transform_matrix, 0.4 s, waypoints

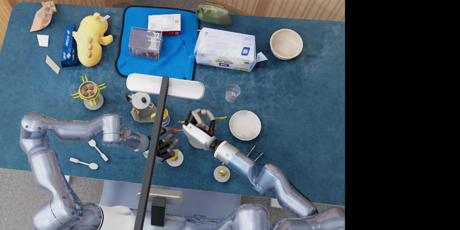R 382 -100 213, 85 -20 -49, 11 97 -20, 17, tips -15 103 113, -32 121 136, -27 82 75, -44 82 67, -61 88 57. L 339 -3 98, 92 -31 -23, -25 -5 -97, 13, tips 28 97 107, 58 117 132, 54 83 87, 90 89 99, 80 91 59. Camera -82 -48 1505, 32 3 -95, 11 -99 0
right matrix: -0.512 0.109 0.852 0.382 -0.121 0.973 -0.197 -0.100 -0.850 -0.204 -0.485 0.213; gripper: 0.017; thumb: -0.015 0.103 0.113; index: -0.032 0.121 0.136; middle: -0.027 0.082 0.075; ring: -0.044 0.082 0.067; little: -0.061 0.088 0.057
left matrix: -0.284 -0.254 0.925 0.339 -0.951 -0.049 -0.306 -0.003 0.122 -0.966 -0.228 0.098; gripper: 0.013; thumb: 0.028 0.097 0.107; index: 0.058 0.117 0.132; middle: 0.054 0.083 0.087; ring: 0.090 0.089 0.099; little: 0.080 0.091 0.059

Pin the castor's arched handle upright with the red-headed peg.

right matrix: -0.499 0.112 0.859 0.371 -0.112 0.975 -0.192 -0.101 -0.859 -0.192 -0.475 0.212; gripper: 0.000
left matrix: -0.328 -0.254 0.910 0.341 -0.936 -0.041 -0.349 -0.008 0.126 -0.966 -0.224 0.097; gripper: 0.000; thumb: 0.028 0.097 0.108
